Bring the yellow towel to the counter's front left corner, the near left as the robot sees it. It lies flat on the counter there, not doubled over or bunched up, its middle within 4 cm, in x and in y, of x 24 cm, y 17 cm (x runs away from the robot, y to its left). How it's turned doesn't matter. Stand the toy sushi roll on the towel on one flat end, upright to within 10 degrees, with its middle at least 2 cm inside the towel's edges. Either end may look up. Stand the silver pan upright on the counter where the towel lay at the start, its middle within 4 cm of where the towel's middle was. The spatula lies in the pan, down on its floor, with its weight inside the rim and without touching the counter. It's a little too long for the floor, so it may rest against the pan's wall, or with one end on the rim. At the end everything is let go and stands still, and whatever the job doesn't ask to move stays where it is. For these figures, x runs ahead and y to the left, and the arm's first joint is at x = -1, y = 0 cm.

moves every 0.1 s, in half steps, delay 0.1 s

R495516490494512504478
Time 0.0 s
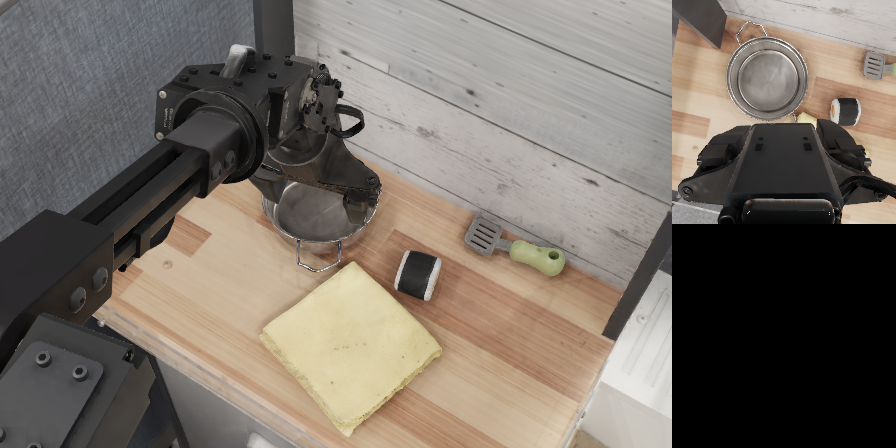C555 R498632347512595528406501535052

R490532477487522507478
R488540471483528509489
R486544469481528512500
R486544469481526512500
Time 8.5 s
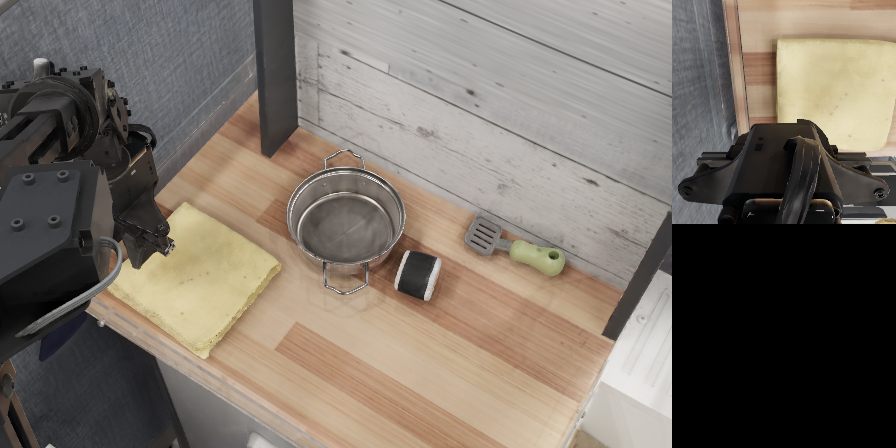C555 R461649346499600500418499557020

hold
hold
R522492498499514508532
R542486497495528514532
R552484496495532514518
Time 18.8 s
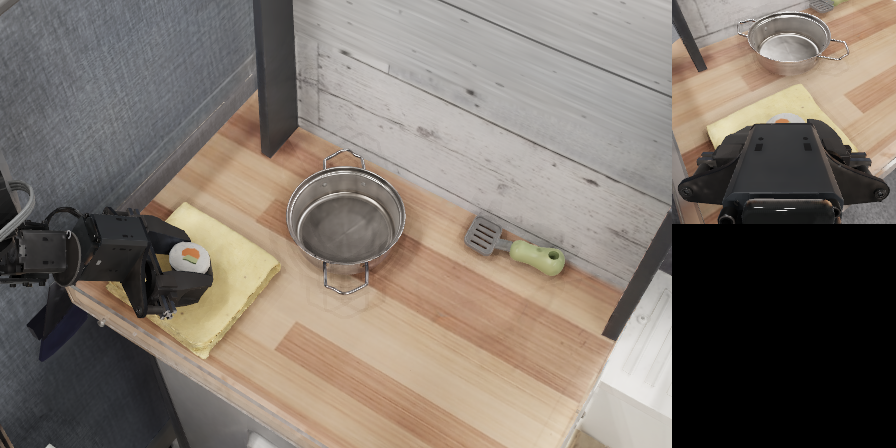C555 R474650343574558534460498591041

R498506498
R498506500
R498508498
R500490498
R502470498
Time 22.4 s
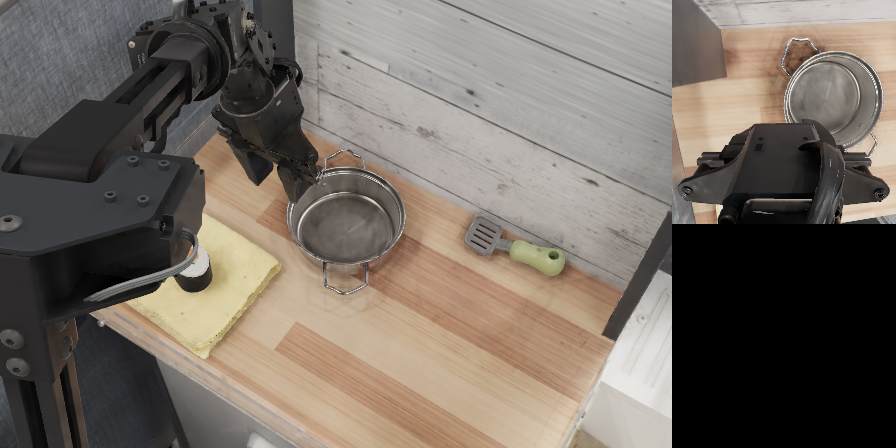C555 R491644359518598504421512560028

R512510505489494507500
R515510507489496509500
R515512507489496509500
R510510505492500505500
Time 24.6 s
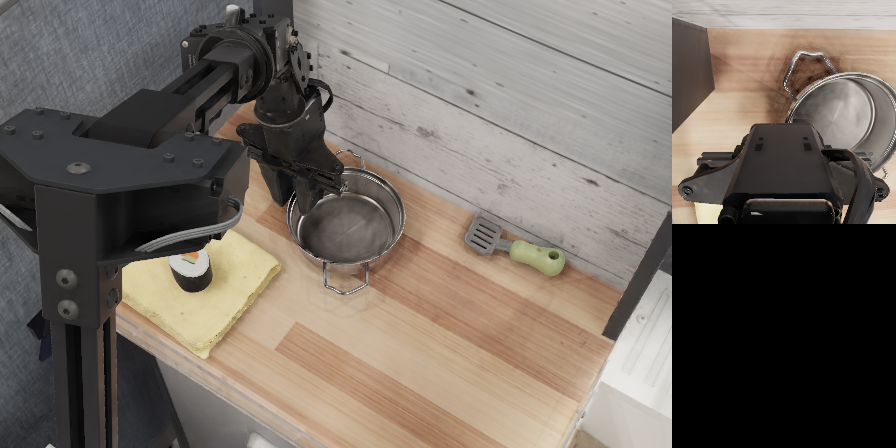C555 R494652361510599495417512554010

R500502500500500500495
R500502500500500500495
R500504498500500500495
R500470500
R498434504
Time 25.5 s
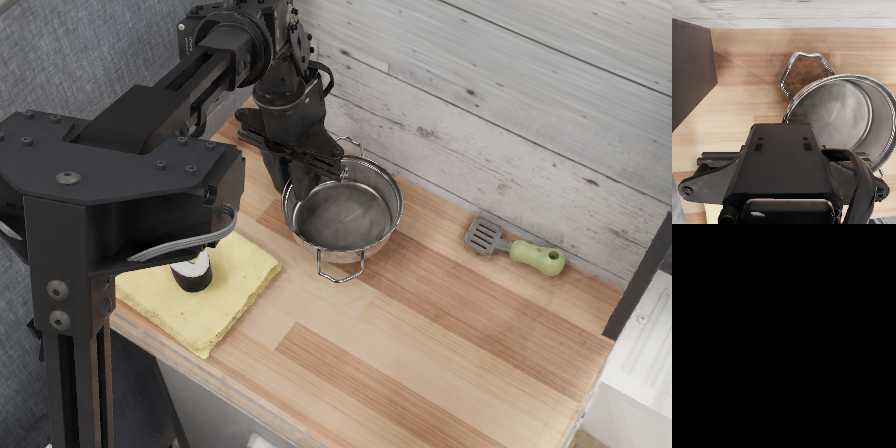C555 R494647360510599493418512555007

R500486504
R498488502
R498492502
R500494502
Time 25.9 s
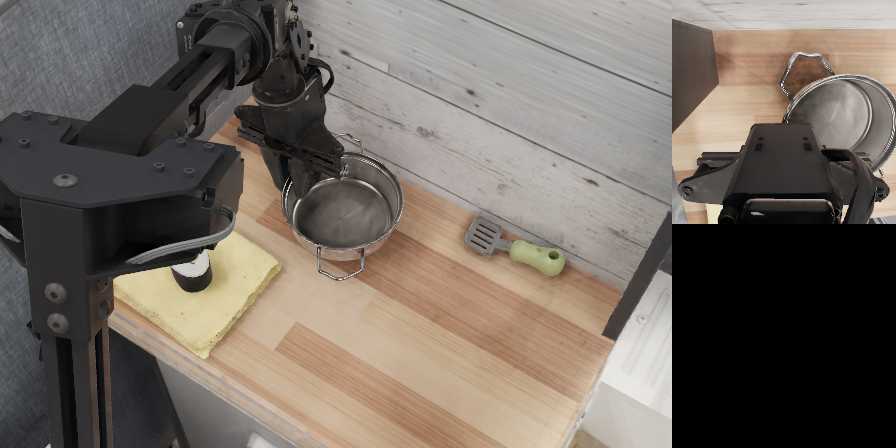C555 R494646360510599494418512555007

hold
hold
R502502470
R501508442
R502506446
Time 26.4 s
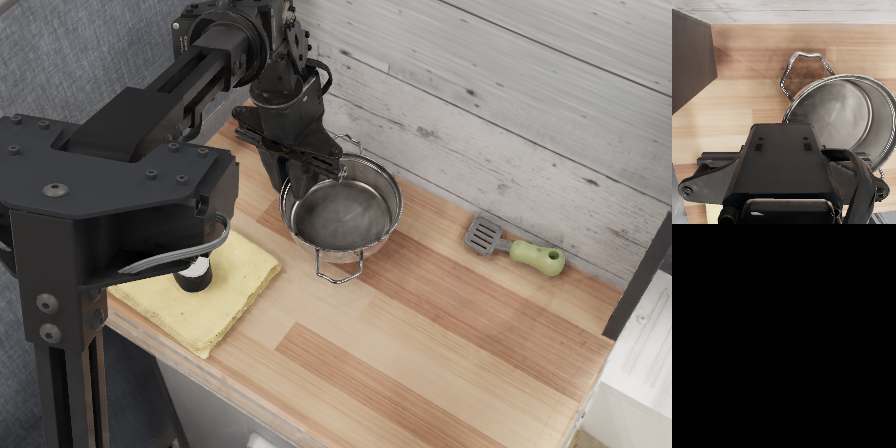C555 R493646357510599494418512555007

R506510445
R507512435
R504512425
R504506456
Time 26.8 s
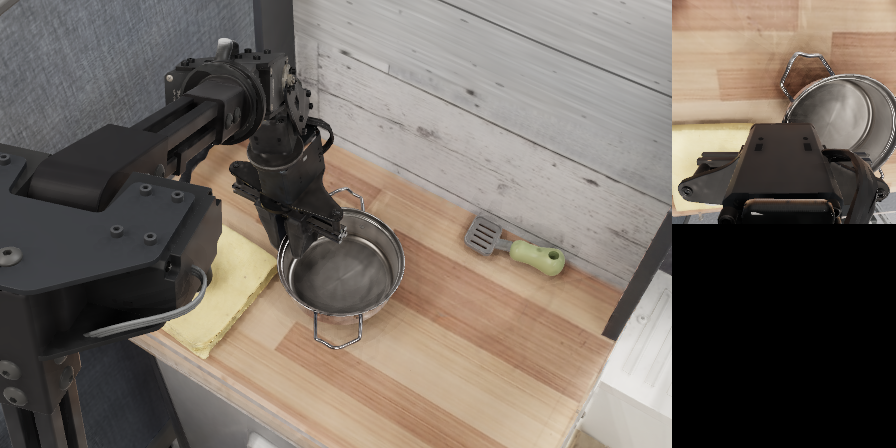C555 R493648345509599494418511557007

R507514457
R508524451
R509520457
R506516479
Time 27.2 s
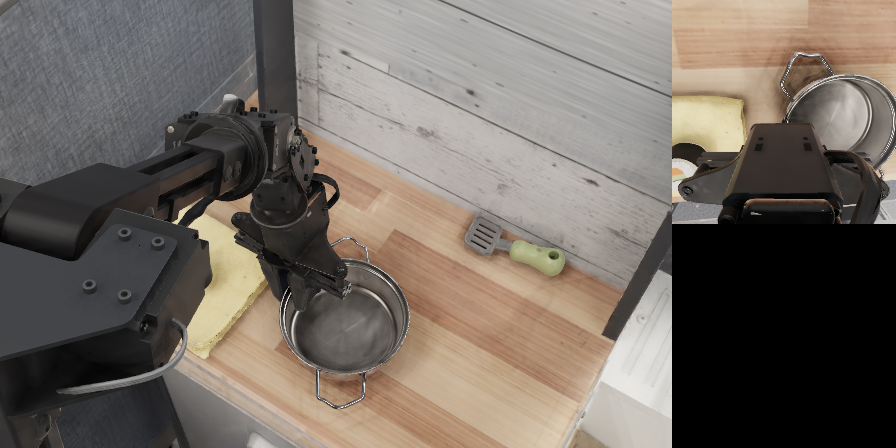C555 R494650336509599494419510557007

R504518494
R502512496498496500518
R502508494498498500518
R502508496498500500512
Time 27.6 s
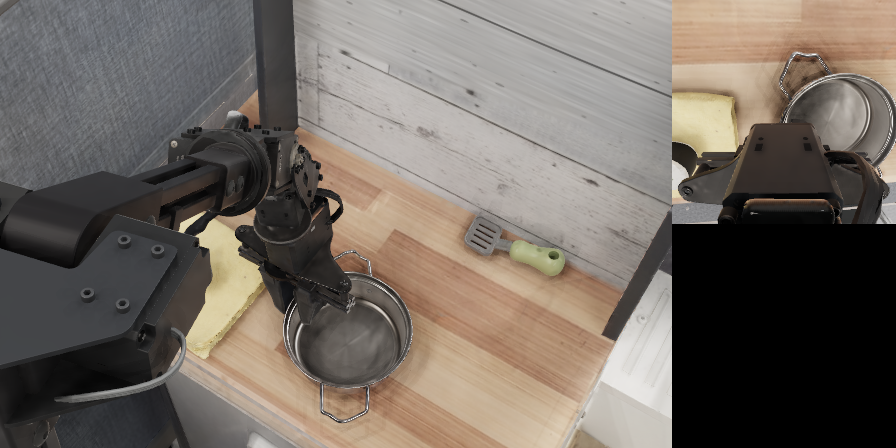C555 R495651335509599496418510557016

R502506496
R502508494
R502508494
R502506498
R496468502
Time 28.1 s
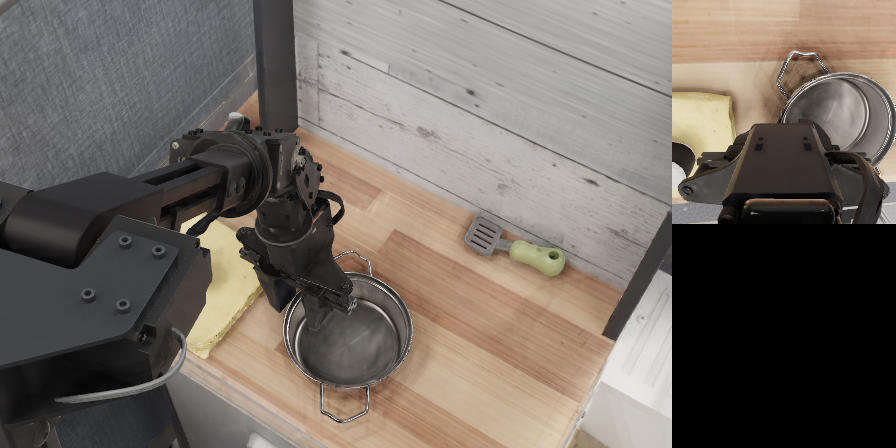C555 R495652334509599495419510557022

R492432505
R492450505
R499476510506498500500
R498494502
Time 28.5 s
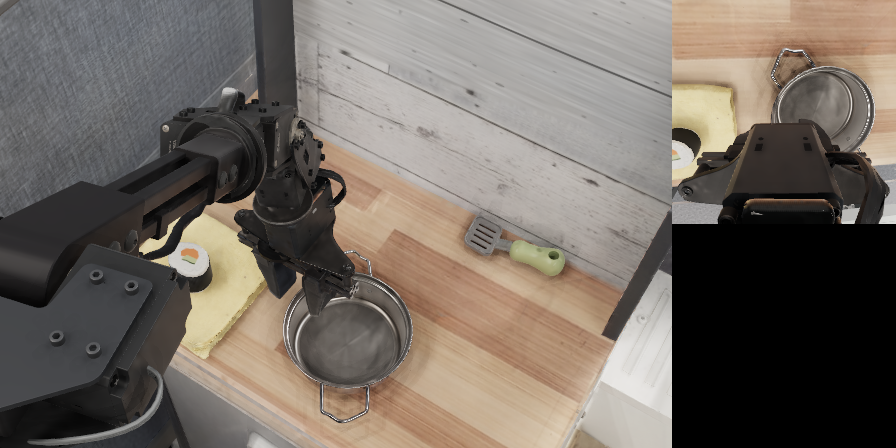C555 R495645334510599494419512557022

R498494502
R498494504
R498494502
R498496502
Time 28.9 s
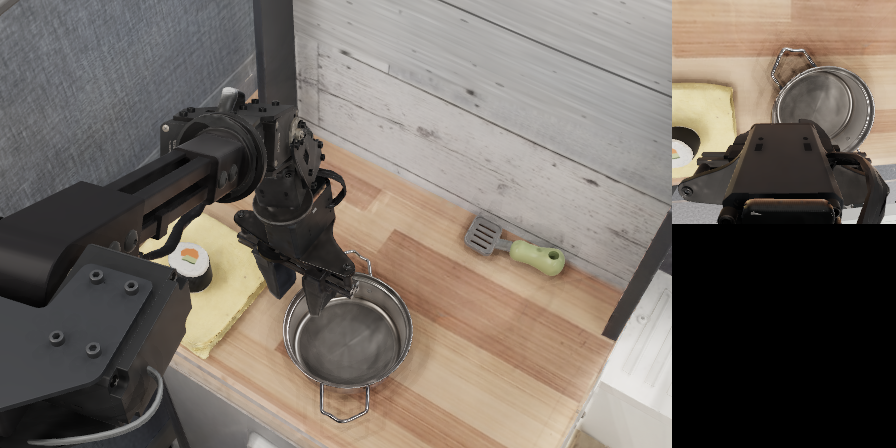C555 R495645334510599494418512556022

hold
hold
hold
R529496506508498499529
R559494511514496499529
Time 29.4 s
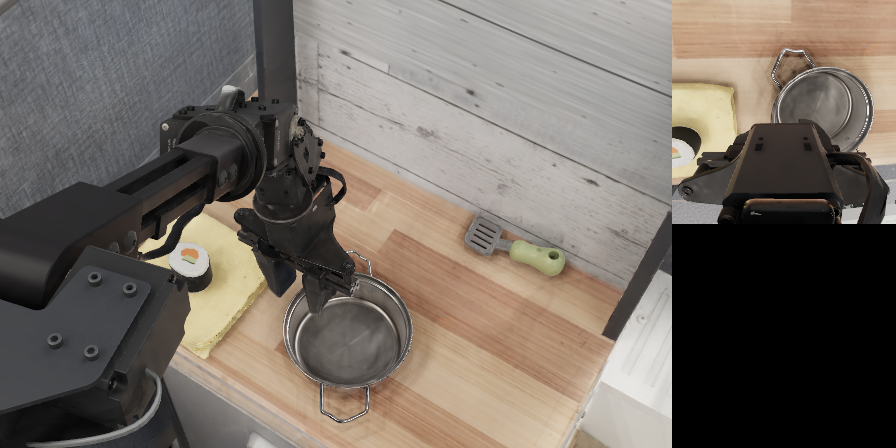C555 R496645334510599494417512555029

R559494509514500497516
R561496511514502497500
R567498515516500499500
R576500516518500499500
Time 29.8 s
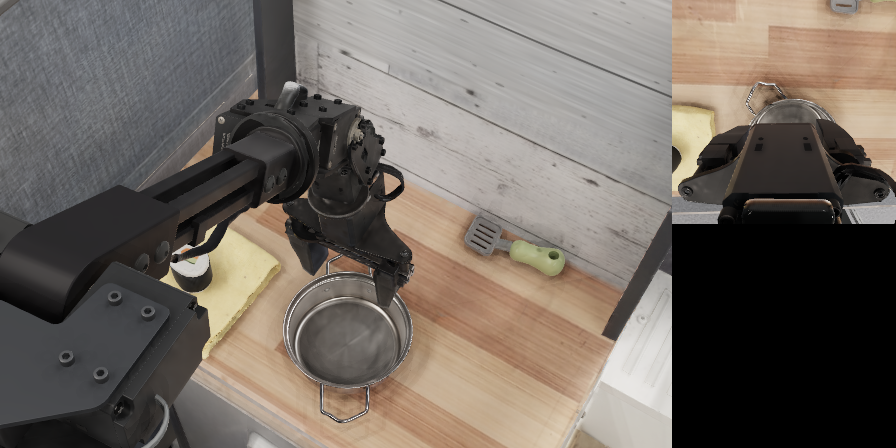C555 R506642337511599505415507552051

R551506506510502499500
R551510506510502499500
R563510515516498499500
R575512514516500499500
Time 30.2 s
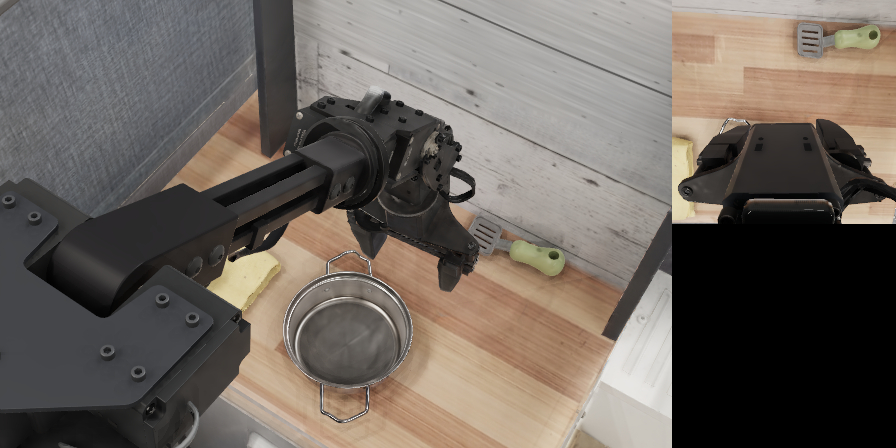C555 R518642340512598515414502551051

R553512506510502499500
R546516504508502499500
R549518508510498499500
R549520506510500499500
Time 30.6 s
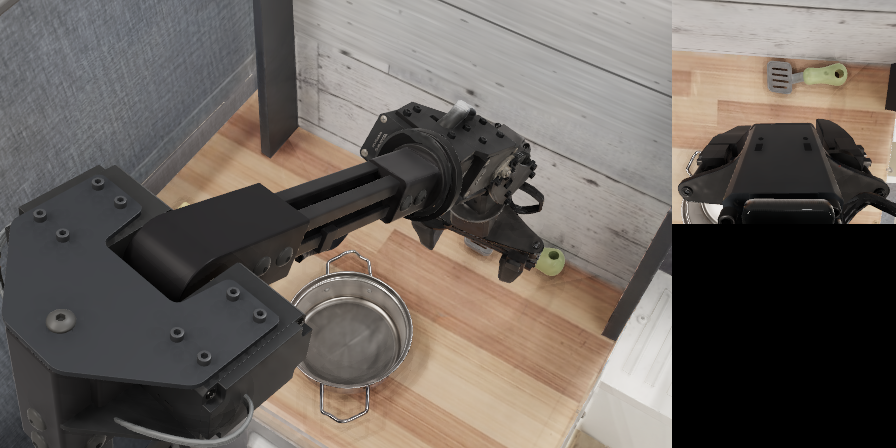C555 R528643342512596525413498549051

R542520503508502501500
R534516503506500500500
R524514504
R520514502504502500500
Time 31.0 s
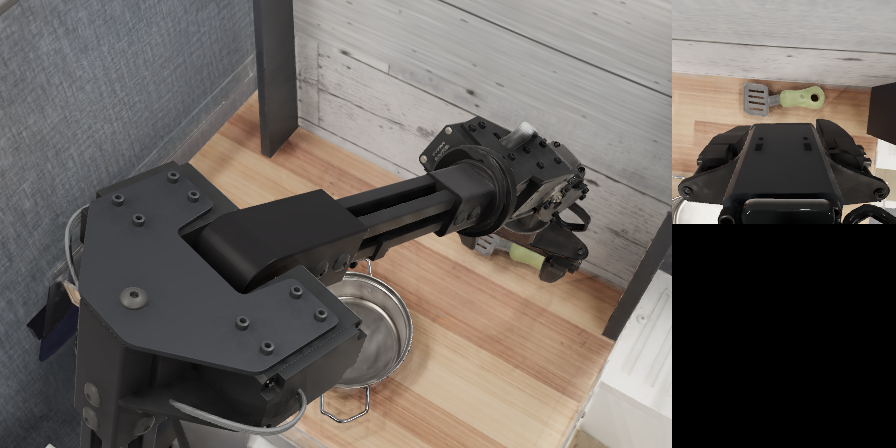C555 R536645344512595530412496548051

R518514503
R518514501502502500500
R518514501
R518512501504500500500
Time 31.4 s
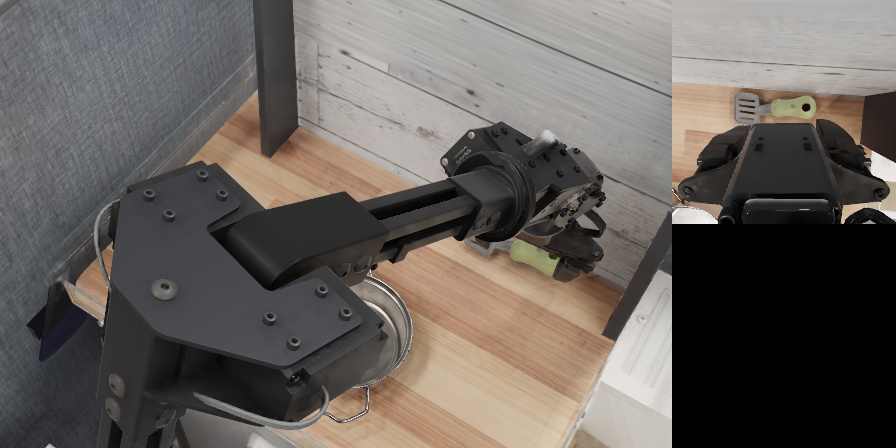C555 R538646344512594532412495548051

R516512501
R512510499
R506510500
R504510498
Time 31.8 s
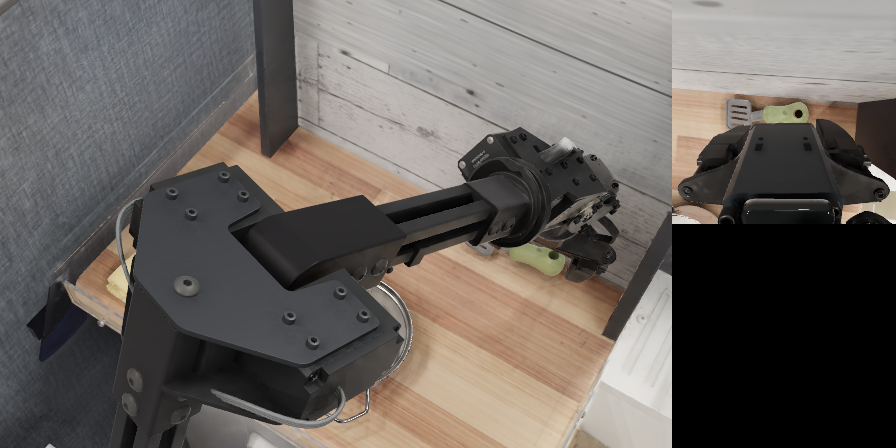C555 R541646345512593534412494547051

R504508500
R502508500
R504508498
R502506500
R502504500
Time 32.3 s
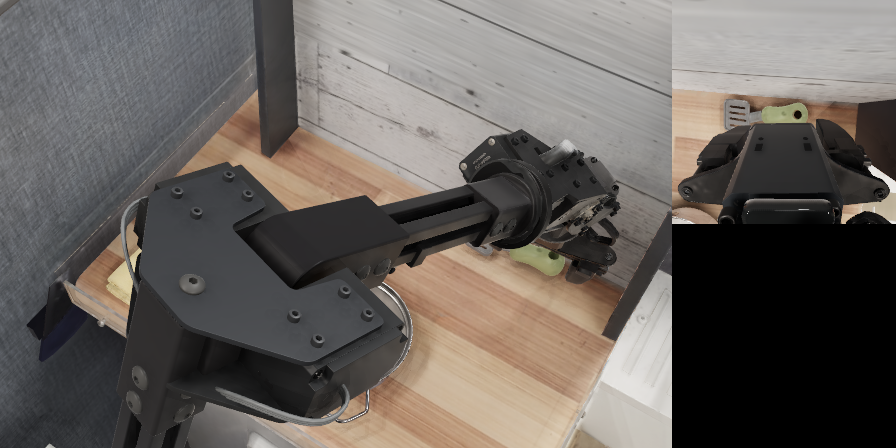C555 R541647345512593534412494548051

hold
hold
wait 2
R497518512
R492536523
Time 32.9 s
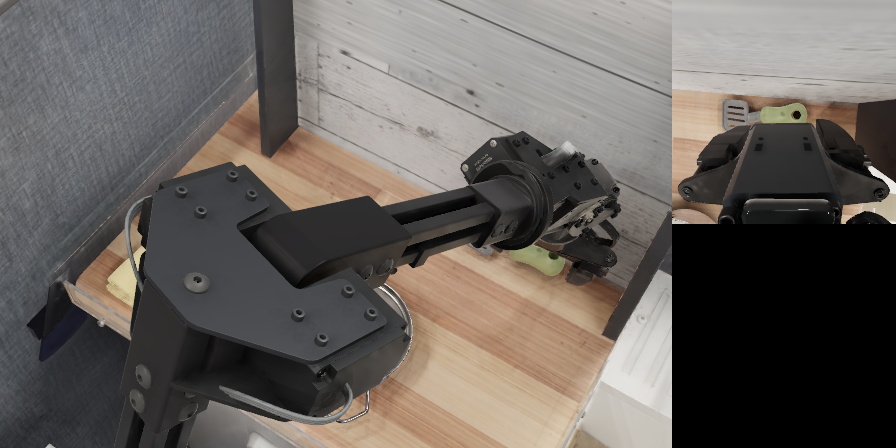C555 R541648345512593534412494548051

R491536519
R497524510
R497510508500500502487
R496502504500500502487
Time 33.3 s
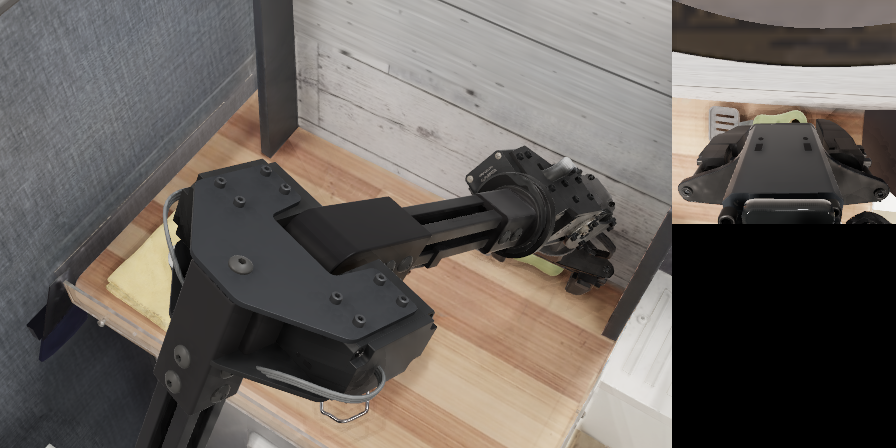C555 R542653346513593534413494549048

R496502502500500502492
R496500504500500500495
R496500502500500500495
R496500502500500500495
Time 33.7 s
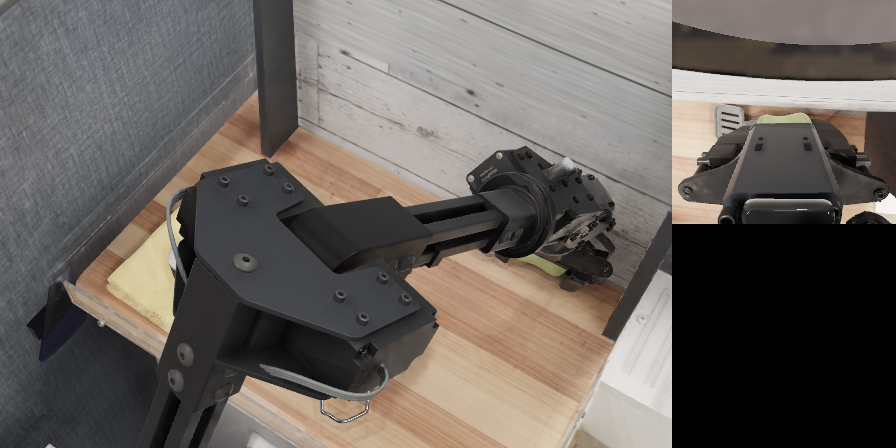C555 R542654347513593534413494549043

R485500485500500500505
R476500470
R471498464
R475496466
R482496471
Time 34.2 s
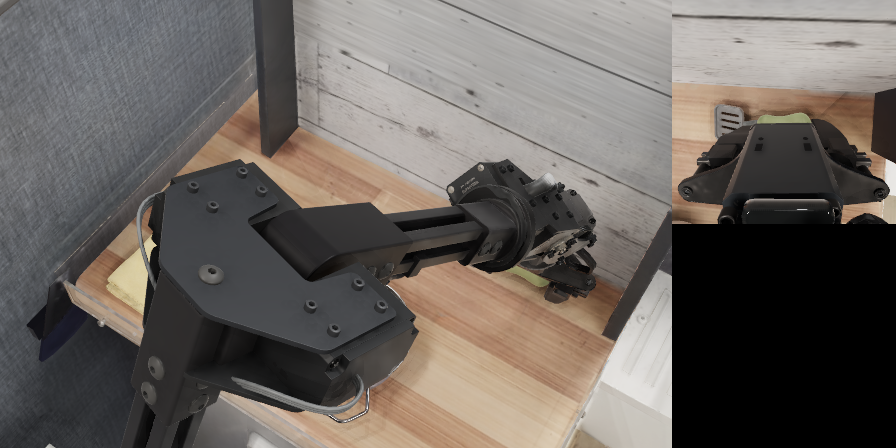C555 R538654343513593535413494549043

R488498481
R491498485
R491498483
R488498481
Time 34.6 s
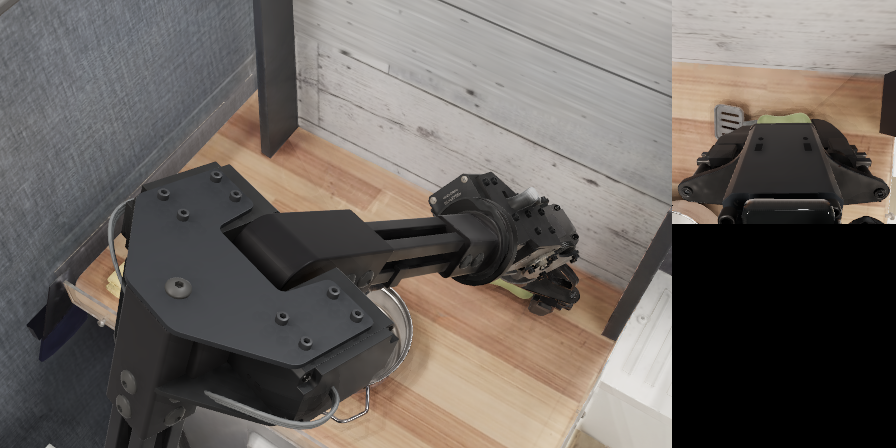C555 R535654341512593535412494548043

R490498481
R491498483
R491498483
R493496487
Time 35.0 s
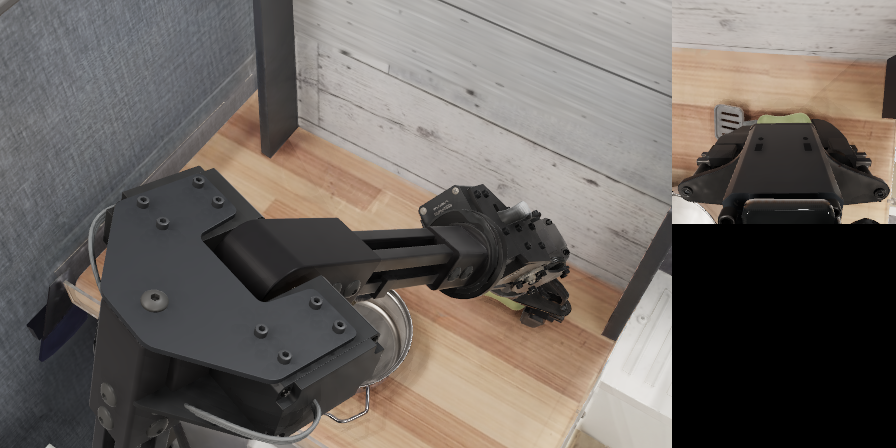C555 R533654338512593535412494548043

R497496490
R500498494
R500498496
R500498494
R500498494
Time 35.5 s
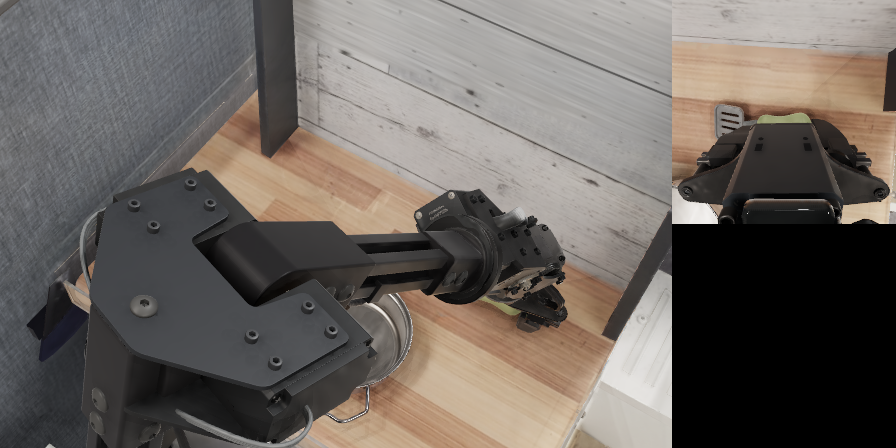C555 R533654338512593535412494548043

R500498496
hold
hold
hold
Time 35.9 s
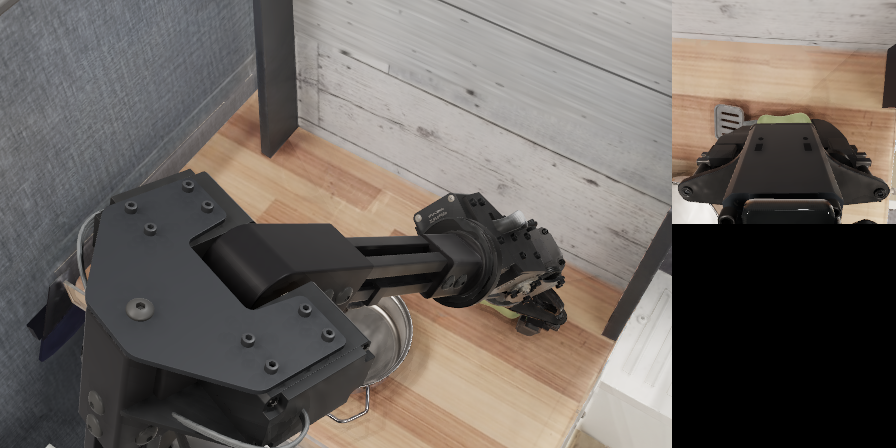C555 R533654337512593534412494548043

hold
R500498500500500500514
R500500500500500500509
R500500500500500500506
hold
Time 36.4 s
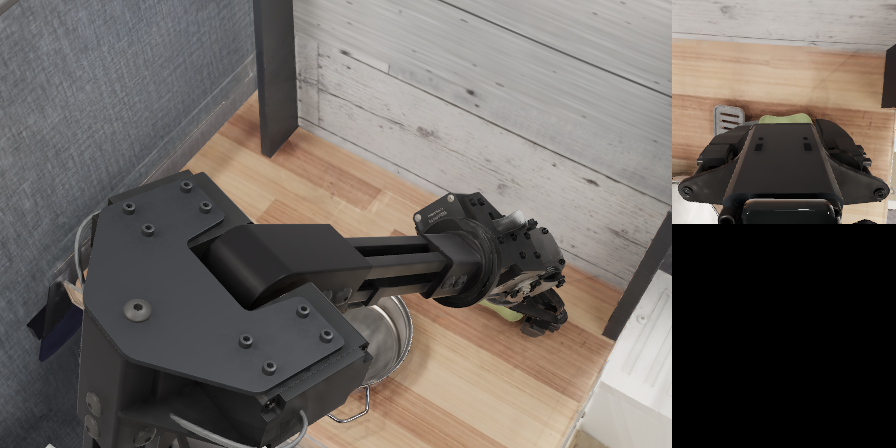C555 R533653337512593535412494548050

hold
hold
R500488500486504505500
R498478500473506512500
R497474510471506512500
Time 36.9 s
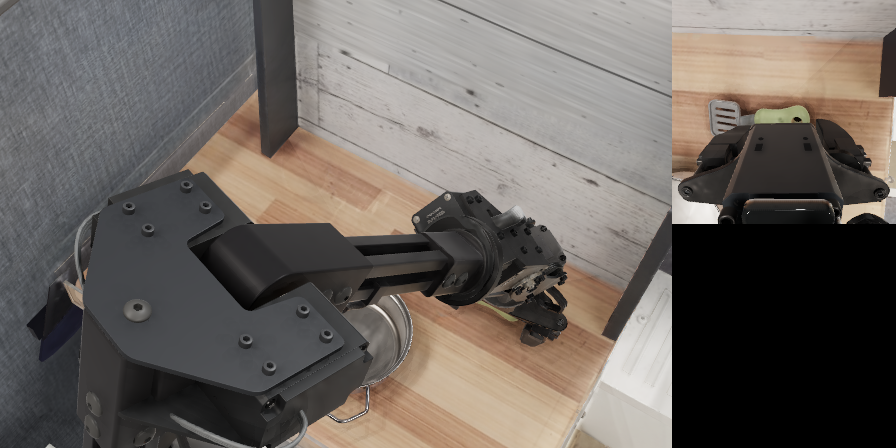C555 R533653335510596528415494552051

R497476516471506512500
R494486521475504510500
R493498519481504508500
R491502515481504510500
